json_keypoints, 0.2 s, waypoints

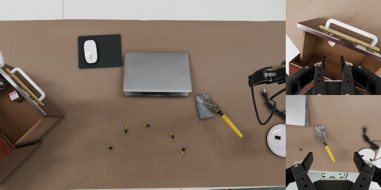R 553 -385 311, -6 -1 -100, 7 -100 1, 88. L 579 488 252, -8 27 -96, -43 -88 -21, 34. Camera 451 4 866, 12 -2 -99, -2 -100 2
{"right": {"points": [560.8, -383.3, 431.0, 549.3, -331.1, 310.9, 557.0, -438.6, 311.7]}, "left": {"points": [588.0, 455.4, 367.2, 567.1, 464.3, 246.2, 590.6, 511.8, 257.8]}}

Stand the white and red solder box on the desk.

{"left": {"points": [566.1, 483.0, 370.3, 548.1, 484.2, 248.6, 580.6, 526.3, 256.1]}}
